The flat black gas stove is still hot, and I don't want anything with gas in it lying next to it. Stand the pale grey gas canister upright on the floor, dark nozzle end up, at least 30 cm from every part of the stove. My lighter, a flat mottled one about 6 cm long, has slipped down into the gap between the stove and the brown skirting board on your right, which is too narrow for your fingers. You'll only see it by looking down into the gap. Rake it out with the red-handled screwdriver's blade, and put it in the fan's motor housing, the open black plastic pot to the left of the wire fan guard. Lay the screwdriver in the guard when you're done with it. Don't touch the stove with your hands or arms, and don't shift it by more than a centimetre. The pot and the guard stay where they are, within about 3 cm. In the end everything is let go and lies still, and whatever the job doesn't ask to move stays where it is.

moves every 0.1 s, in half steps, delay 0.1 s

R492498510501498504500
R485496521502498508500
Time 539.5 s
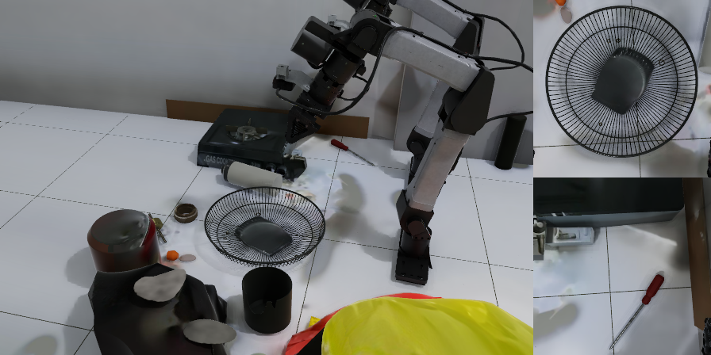C532 R552617590457589514532500595094 L515615484453587516530499595094

R465488547504492515500
R444482569507488525500
R429476582508484531500
R419462584511478539500
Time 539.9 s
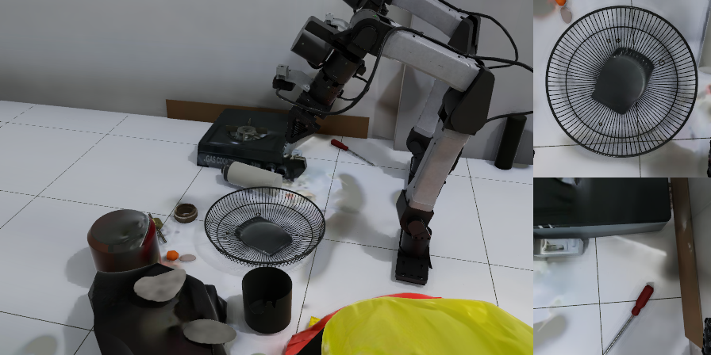C532 R549618598454587516532500595094 L515615484453587516530499595094

R427456566513478538500
R439454548511480534500
R458460520509484525500
R471462508505488519500
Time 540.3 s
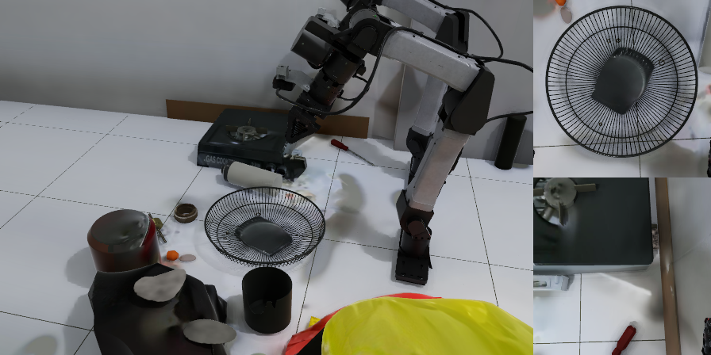C532 R542617609444581516527500596094 L515615484453587516530499595094

R480468501504492515500
R484472502503492512500
R486476502503494512500
R488476501503494510500
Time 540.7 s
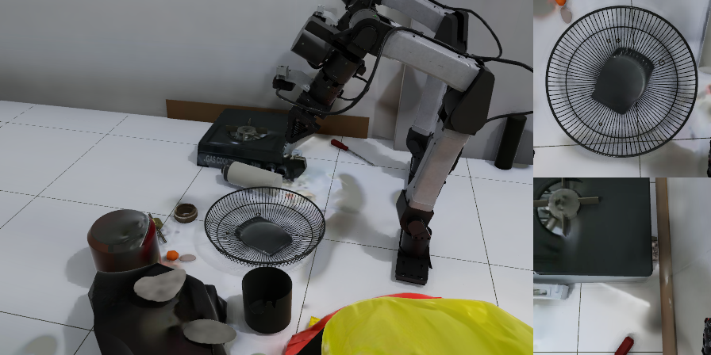C532 R540615609441579515524500597094 L515615484453587516530499595094

R492482500500496508500
R494486500502498506500
R496496501
hold
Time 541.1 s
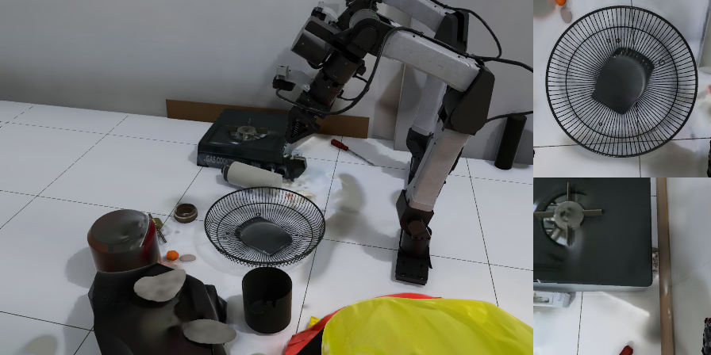C532 R539613609437576515523500597094 L515615484453587516530499595094

hold
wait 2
R494504493
R488506487497502497500
R472512466496506493500
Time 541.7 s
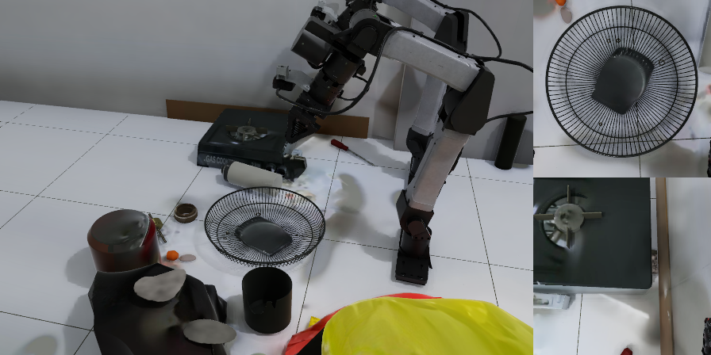C532 R538612610437576515522499597094 L515615484453587516530499595094

R458518451495510489500
R441526437494514485500
R437534436495522483500
R434540439495528483500
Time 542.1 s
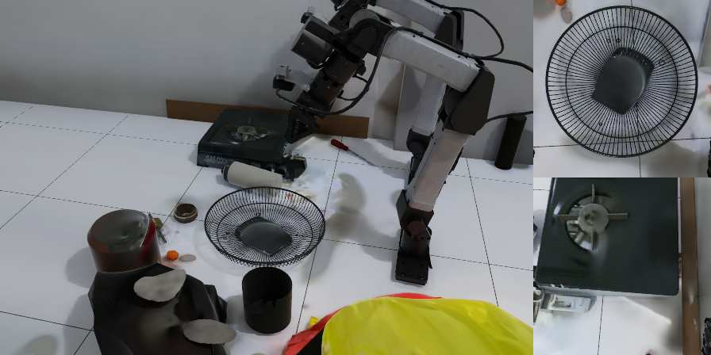C532 R530615599440579510519502598094 L515615484453587516530499595094

R434542441497532482500
R435546445500534484494
R434550448500534485494
R433558446500534485495
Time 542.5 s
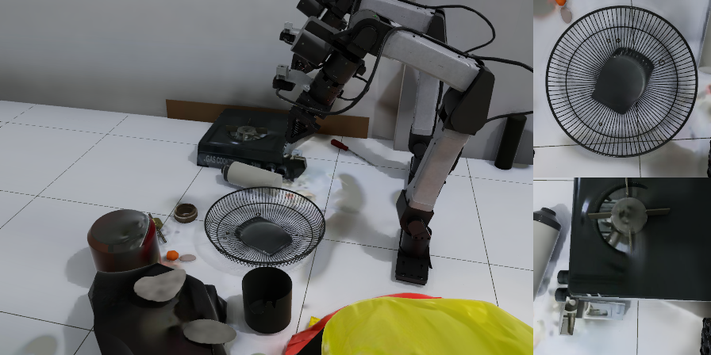C532 R518623585448585509524505597091 L515615484453587516530499595094

R433560444500534485500
R430566442503532487500
R430572440503532487500
R430580440503530487500
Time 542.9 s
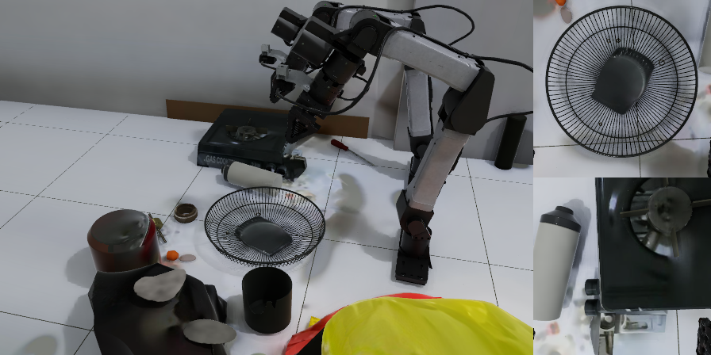C532 R506635572457590509532505595088 L515615484453587516530499595094

R430586440503530487500
R431594438503528487495
R431600436502528485495
R438598442505526486500
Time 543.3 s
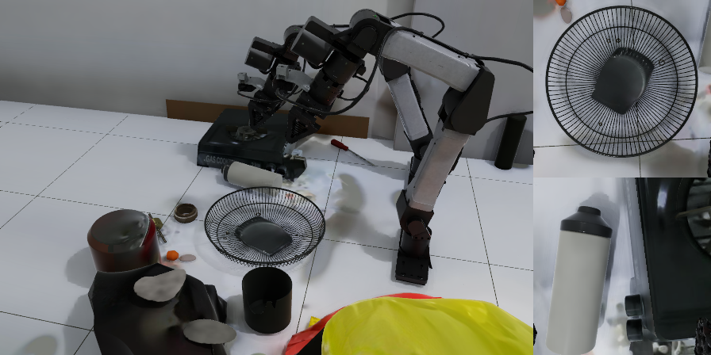C532 R493650559465593509539506592085 L515615484453587516530499595094

R446594448505524486500
R472574466506522486500
R488550480508518490500
R510528499509516489500
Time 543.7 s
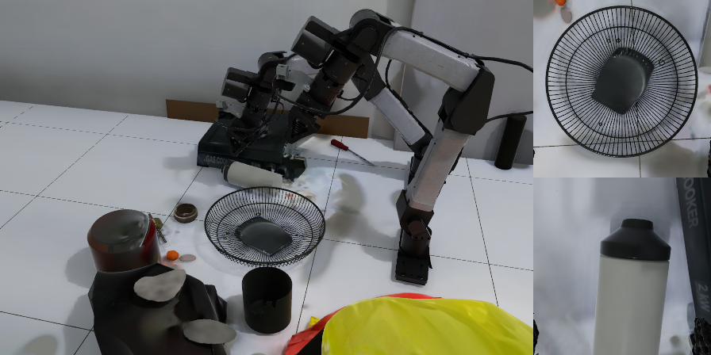C532 R481664549468595508545508589084 L515615484453587516530499595094

R519512507511512489500
R520508511512510491500
R522514511513508488500
R526520512513508486500
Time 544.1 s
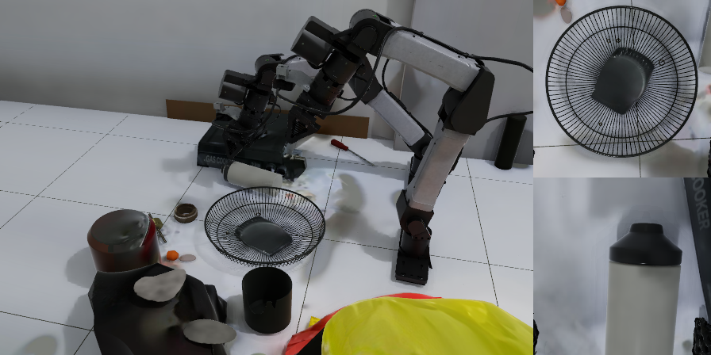C532 R480664548468594508547509588084 L515615484453587516530499595094

R526520512513508486500
R523516508511506489500
R516510506509504493500
R509502504505502496500
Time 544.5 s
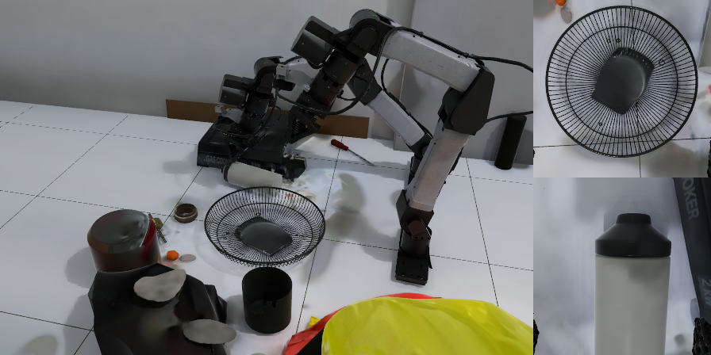C532 R482666549472595512550503587084 L515615484453587516530499595094

R505500503
R503500503
hold
hold
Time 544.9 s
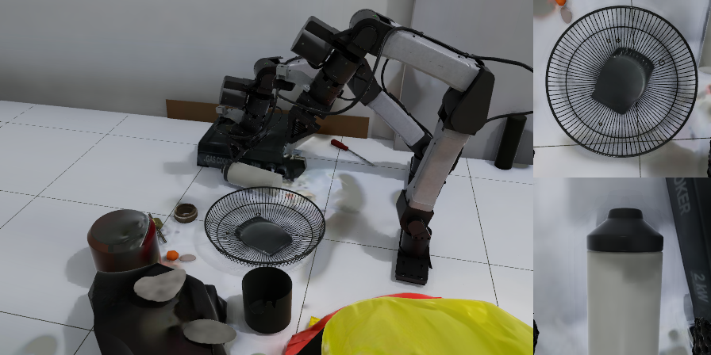C532 R483666549474595515551501586084 L515615484453587516530499595094

hold
R497524505495498495495
R494548510491498488495
R492566510489498482495
R494576508484498480500
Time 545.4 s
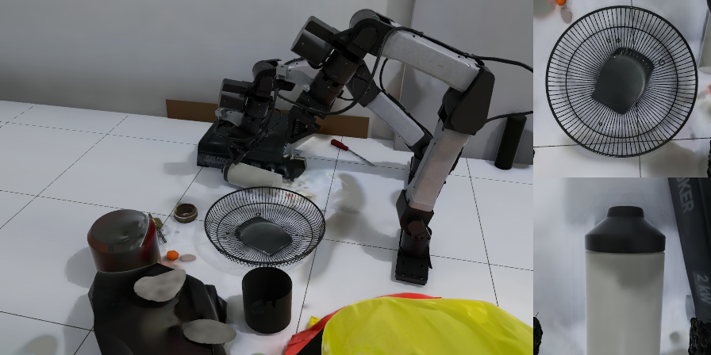C532 R482670549476596514551500586079 L515615484453587516530499595094

R499570511484498480500
R502560508483496482500
R502546501484496486500
R506538498486494487500
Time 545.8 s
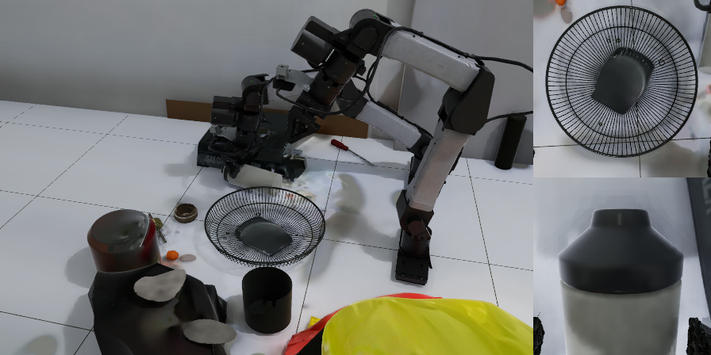C532 R481681551485598511552499585078 L515615484453587516530499595094

R507528496487494491500
R508522498490494492500
R508514500490496494500
R506512500491496496500
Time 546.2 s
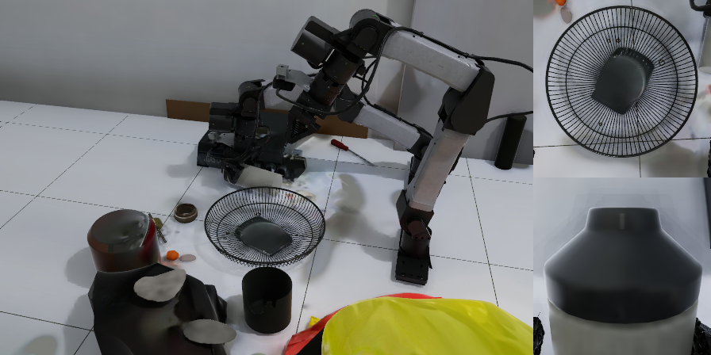C532 R481685551488599509551498586078 L515615484453587516530499595094

R506512500491496496500
R507512502491496496500
R507510502491496496500
R504510501493496496500
R501504502494498500500
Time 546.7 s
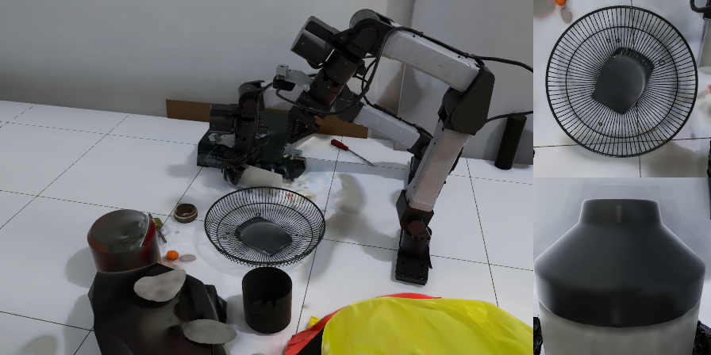C532 R482686551489599508551499586078 L515615484453587516530499595094

hold
R499502496
R497496497
R495492497
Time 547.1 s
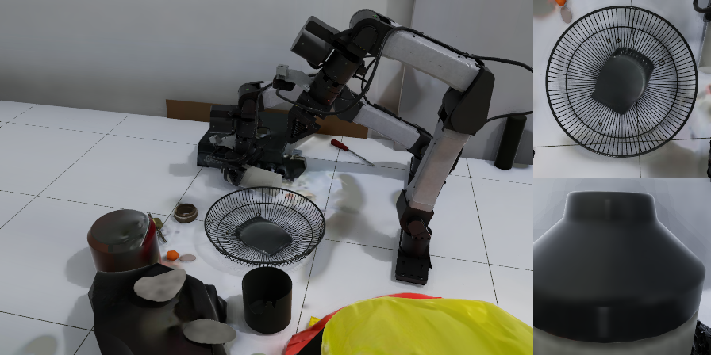C532 R482688552491599505550500587078 L515615484453587516530499595094

R498492499
R498494499
R498494499
R498492499
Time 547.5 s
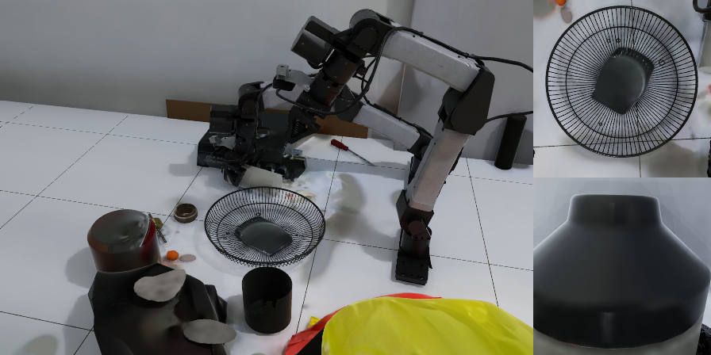C532 R482688552490599505550500587078 L515615484453587516530499595094

R498492501
R500492500501500502460
R499492498501500502460
R499492498500500500460
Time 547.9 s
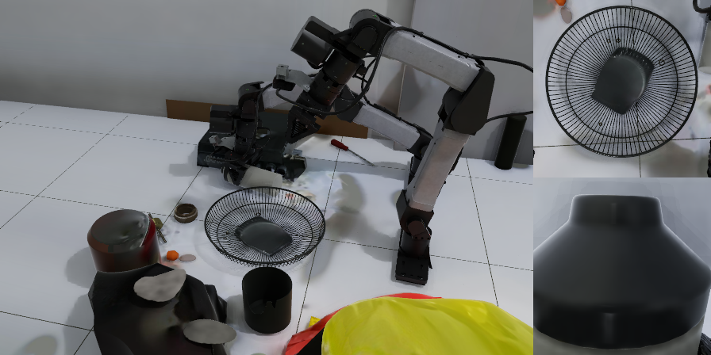C532 R482688552490599505550500587065 L515615484453587516530499595094

R499492498500500500460
R498492499501500502460
R498492499
R498492499
R498492501
R498492501
R498492501
R498492499
R498494499
R498494501
R498494501
R500494500
R500494500
R498494501
R500494500
R490480501503496510490
R480468501505490517490
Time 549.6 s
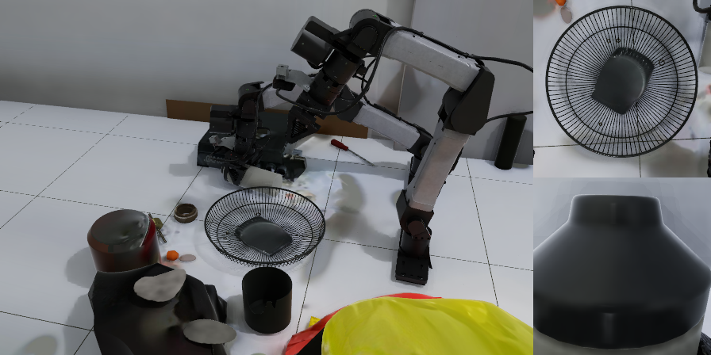C532 R482688552490599505550500587065 L515615484453587516530499595094

R483434498510482528490
R484402496517476539490
R492378488519470547490
R489366474519464555490
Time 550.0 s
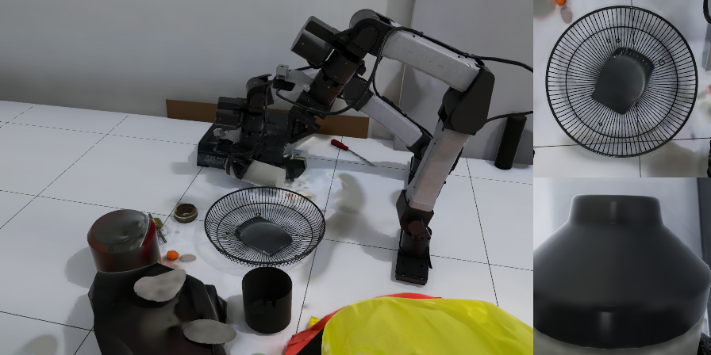C532 R484680552482598506544502590065 L515615484453587516530499595094

R502376454514458560490
R515394440511454561490
R546416419506450561490
R562426402503446563490
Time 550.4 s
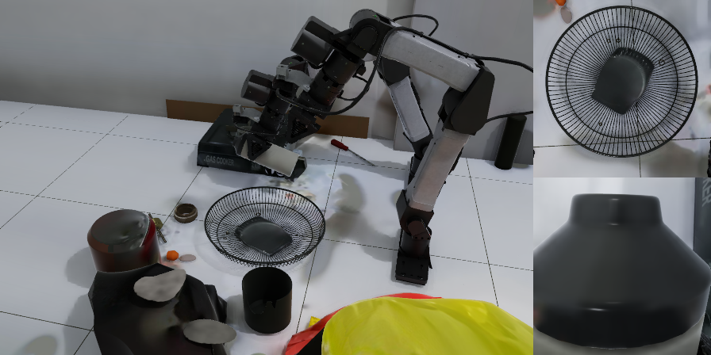C532 R493663545459591504524506597065 L515615484453587516530499595094

R578430390499442565490
R580426385495440566490
R571420381491442567490
R567418380489444567490
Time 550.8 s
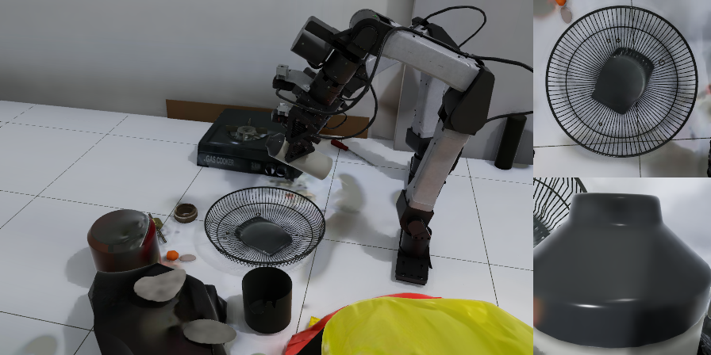C532 R515656531441580491494507600065 L515615484453587516530499595094

R556420373484444569490
R551420368479444568490
R540418358475446567490
R532410352469446567490
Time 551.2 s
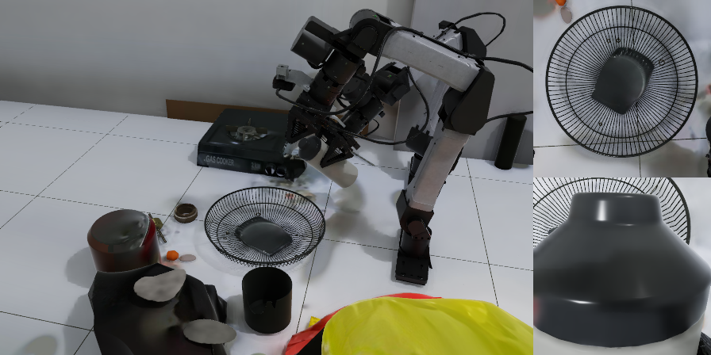C532 R532651514430564468463506593065 L515615484453587516530499595094

R524404344463446568490
R517402342456446568490
R507404338452446565490
R500412332449444562490
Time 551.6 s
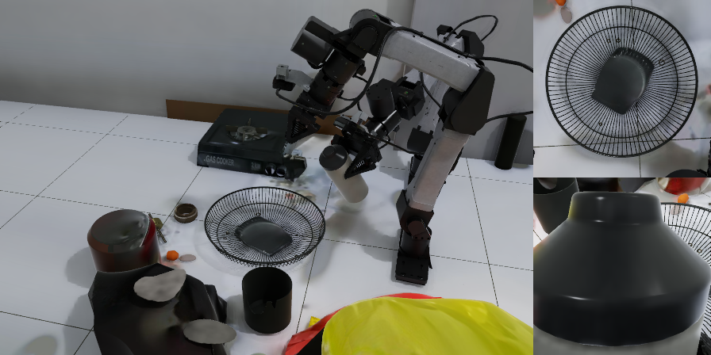C532 R540646493431543442438505578065 L515615484453587516530499595094

R492432334449446556490
R492440336448444554490
R491442341448446552490
R490430341446448552490
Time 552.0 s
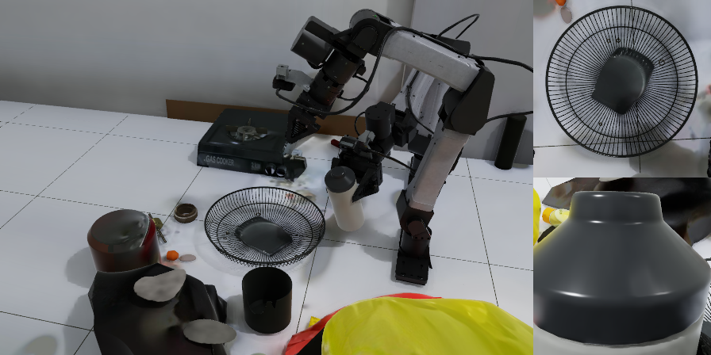C532 R539651472443527422420506560065 L515615484453587516530499595094

R485430361447458550490
R484446388450466545490
R490480426458476536490
R493512450466482528490
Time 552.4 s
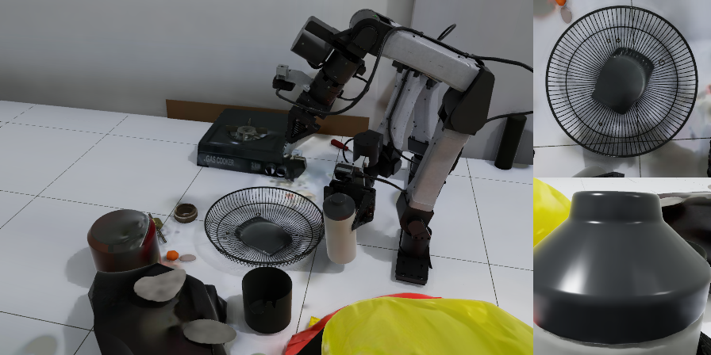C532 R536655454456511411411505544065 L515615484453587516530499595094

R499514467468484525490
R499502473466486526490
R498482478465490524490
R502492485474492518490
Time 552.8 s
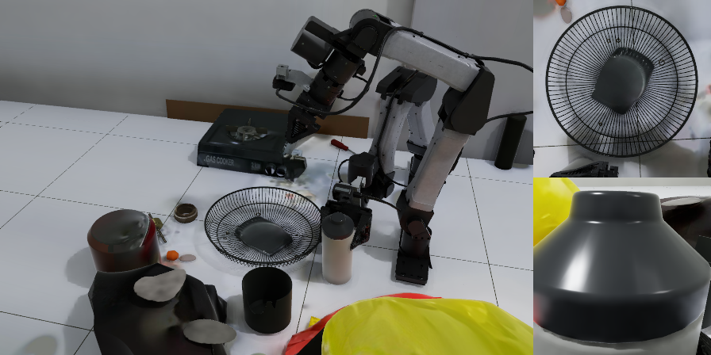C532 R535663450461503408408502539065 L515615484453587516530499595094

R504494491479494514490
R502496491482494511490
R502496491486494508490
R502496491488496508490
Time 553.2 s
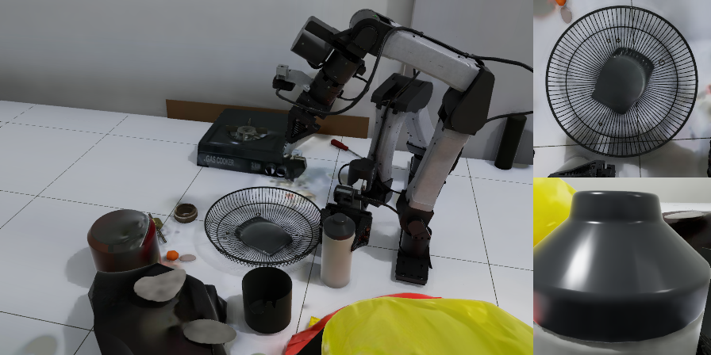C532 R535664449463497407407501537065 L515615484453587516530499595094

R502496493488496508490
R500496494488496508490
R500496494488496508490
R500496494489496507490
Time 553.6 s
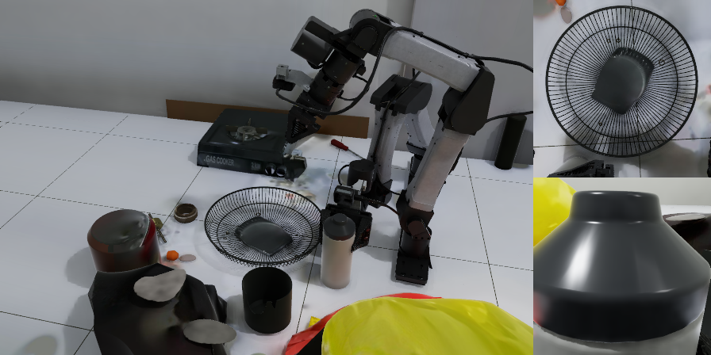C532 R535664448464495407407500537065 L515615484453587516530499595094

R503494497491498505490
R502494499495498504490
R502494501
R501494502
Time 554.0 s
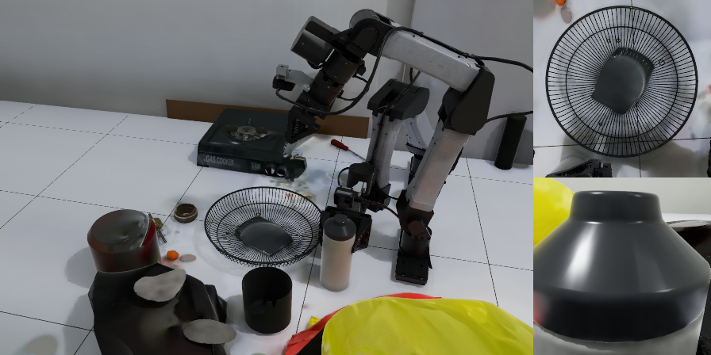C532 R535664448465492407406500535065 L515615484453587516530499595094

R500494500
R500494500
R500496500
R501494502
R500494500498502501523
R501494502498502501523
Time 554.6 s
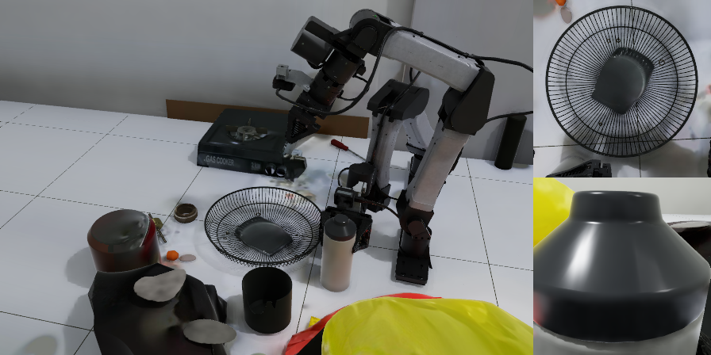C532 R536664448465492407406500535066 L515615484453587516530499595094

R501496502498502501521
R499504502
R499508502
R498510501
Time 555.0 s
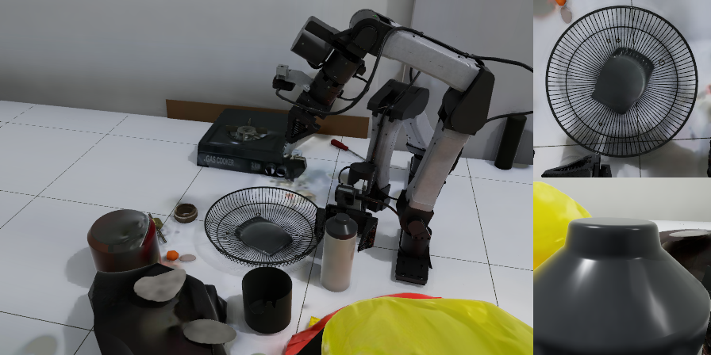C532 R536662448466489407406499535086 L515615484453587516530499595094

R498512501
R498512501
R499512502
R498512501
R498512501
R500512500
R498512501
R498512501
R499512502
R498512501
R498512501
R498510501
R501508502
R501506502
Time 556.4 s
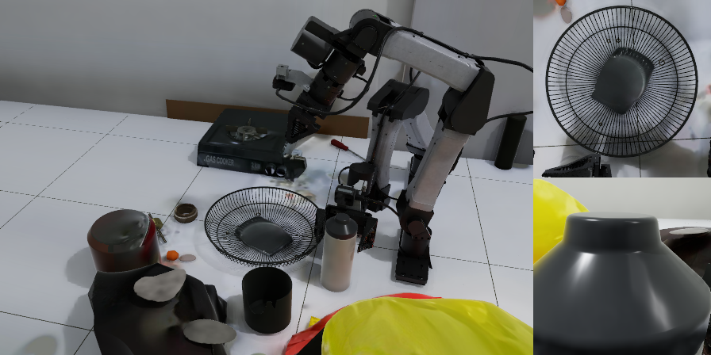C532 R536662448465490407406500535086 L515615484453587516530499595094

hold
hold
hold
hold
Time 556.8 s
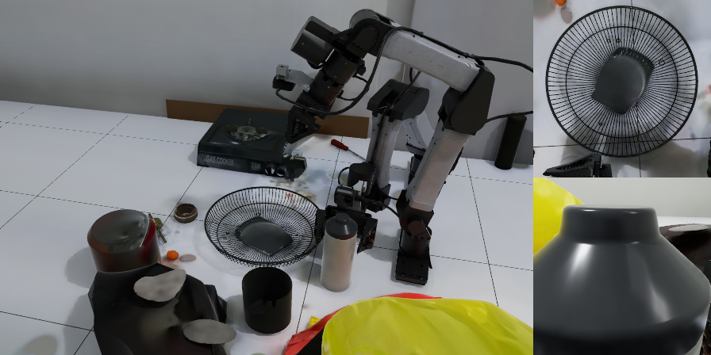C532 R536663448465490407406500535086 L515615484453587516530499595094

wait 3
R502494508502500499500
R505492517504500499500
R513480538510502497500
R517458555512502499500
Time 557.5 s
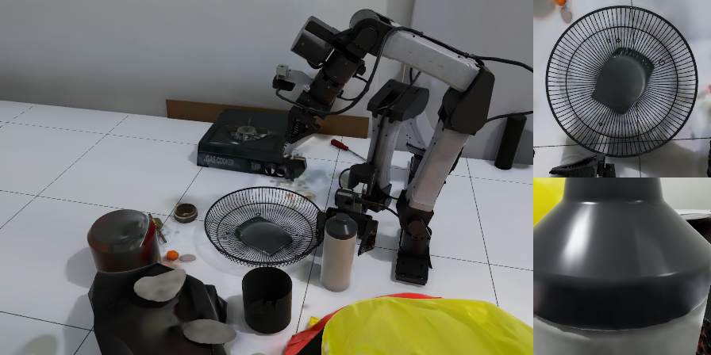C532 R537667449465495407406502535087 L515615484453587516530499595094

R518430582516506498500
R517422599520508499500
R513446621528518488500
R506474635535528476500
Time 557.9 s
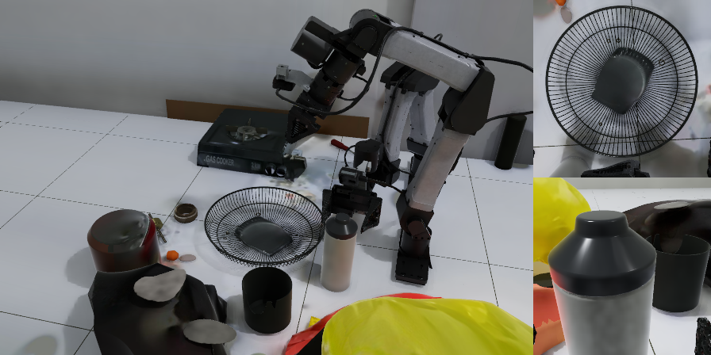C532 R540658464459505409409503542087 L515615484453587516530499595094

R500504651544540463494
R494524666548548456494
R494538676552556448492
R499556685554558441495
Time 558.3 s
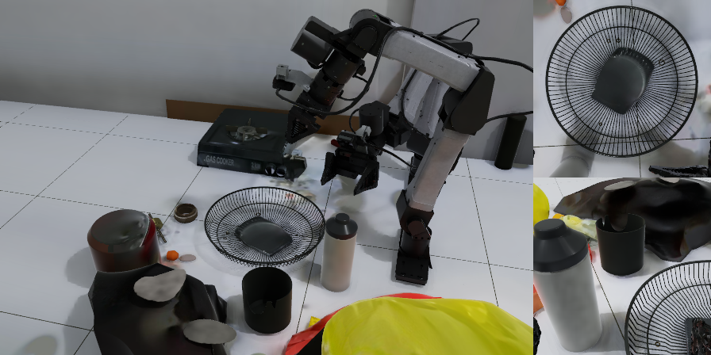C532 R539650487443523421420506560081 L515615484453587516530499595094

R510568688552560434493
R514554687546560433495
R524536684538560436493
R533528682530560436495
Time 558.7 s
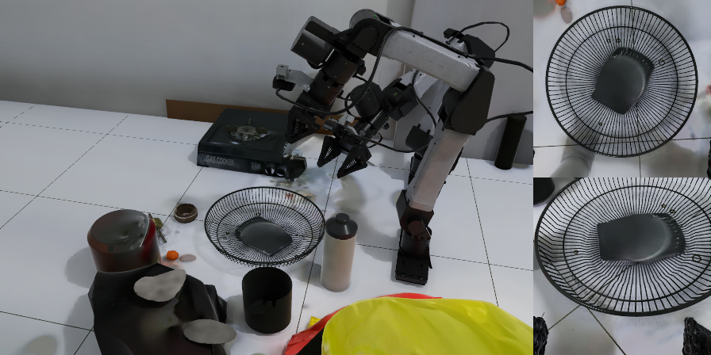C532 R538657516433557452447509584073 L515615484453587516530499595094

R545528680521562434494
R555526676515564434500
R564526671507566434494
R568528666500568432495
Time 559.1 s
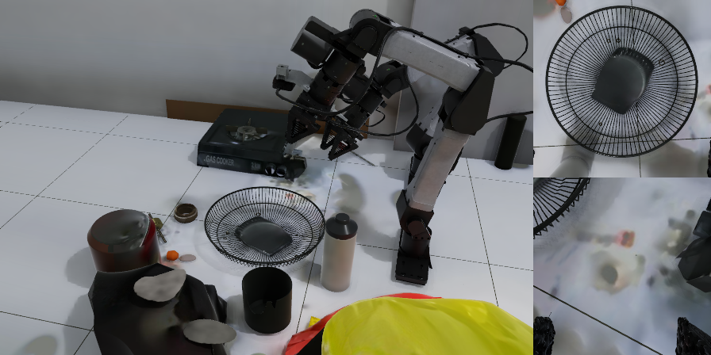C532 R541662546443580483485510598066 L515615484453587516530499595094

R574534662495572431494
R576530657492572432500
R577526653490572434494
R577524653488574435495
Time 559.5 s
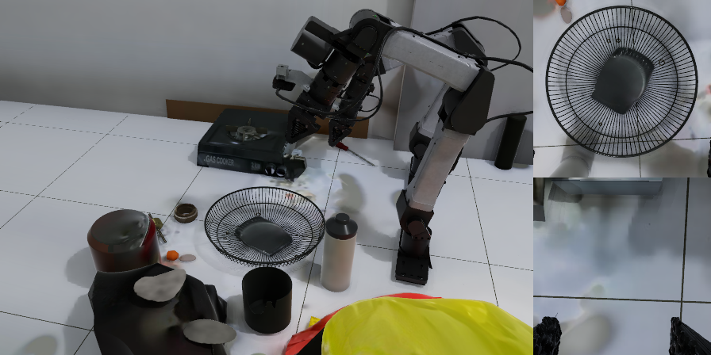C532 R549669575470595501530509595059 L515615484453587516530499595094

R571520636488568441494
R566516621490562447500
R553506581491546459500
R543498552493534469500
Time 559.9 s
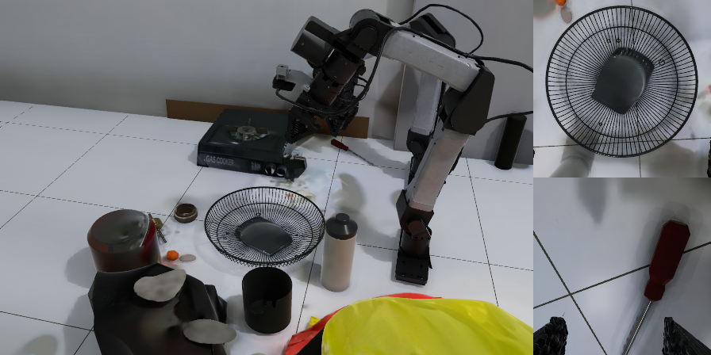C532 R557674600498600502563500577053 L515615484453587516530499595094

R530490519494518479500
R523486502494510485500
R517486495495506489500
R515488496495506491500
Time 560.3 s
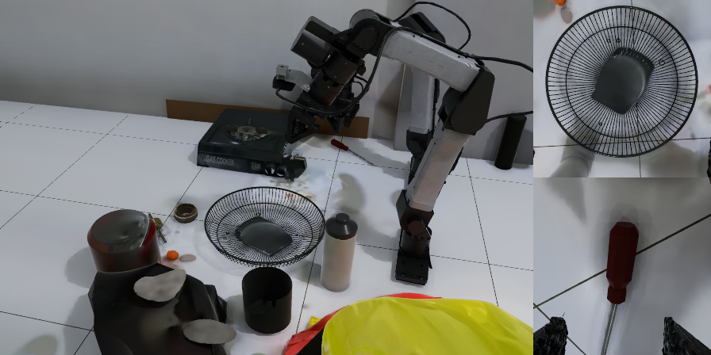C532 R560675605506600501570495571053 L515615484453587516530499595094

R513490496496506493500
R512490497494506493500
R509492495495504495500
R509494495496502495500
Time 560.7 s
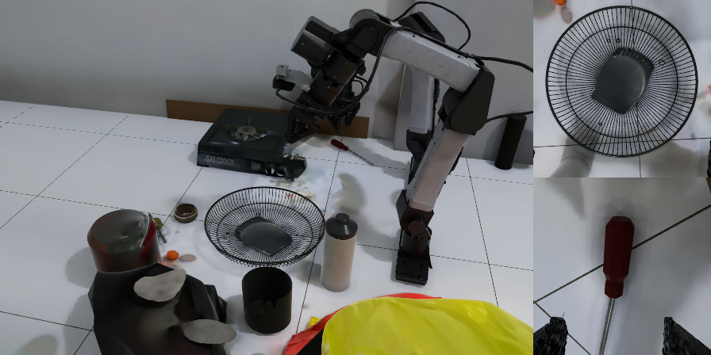C532 R561674605508600501571494570053 L515615484453587516530499595094

R507498494
R503500497
hold
hold
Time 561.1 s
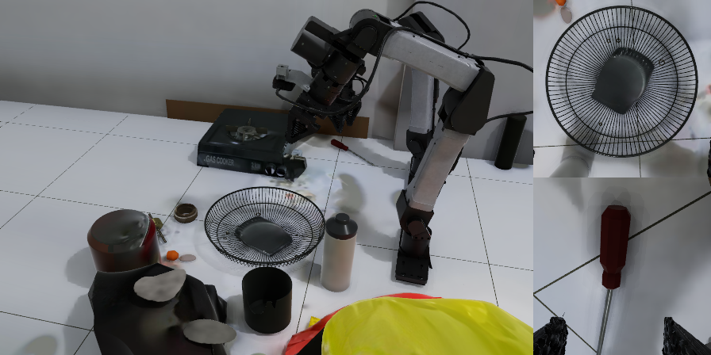C532 R562674604510599499571493570053 L515615484453587516530499595094

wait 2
R491520511501500502493
R485540523501500502493
R482556526501500502494
R479560529
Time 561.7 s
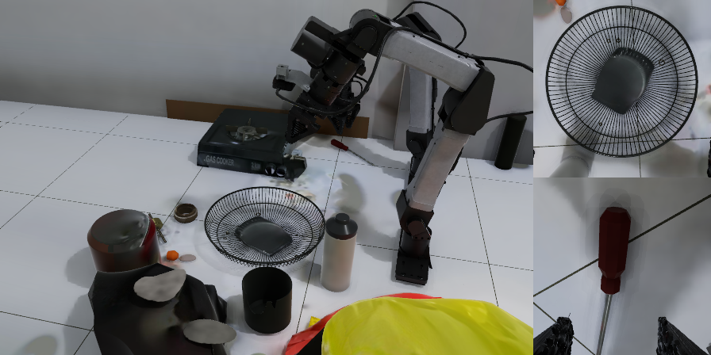C532 R562677605512599497572493569047 L515615484453587516530499595094

R483560521504500507500
R489562513504498507500
R495560505
R497556503
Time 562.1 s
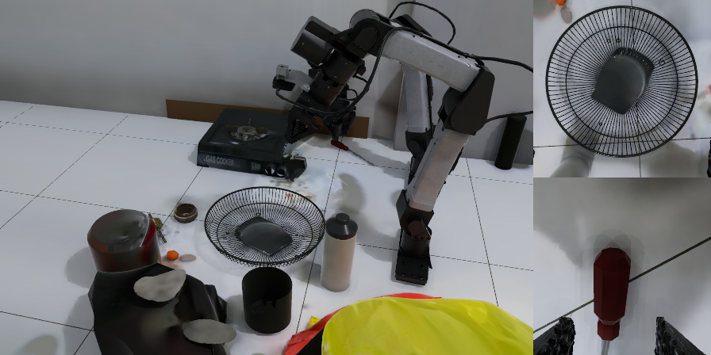C532 R560684608512599498572493569045 L515615484453587516530499595094

R497544503
R499538502
R498528501
R500522500
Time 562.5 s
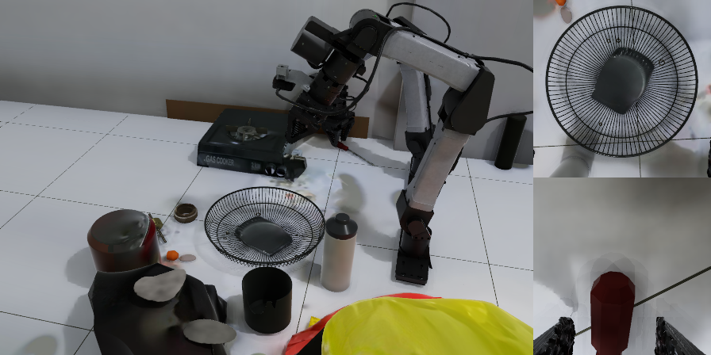C532 R559689608511599499572493569045 L515615484453587516530499595094

R503518497
R505516496
R505516495
R505516495
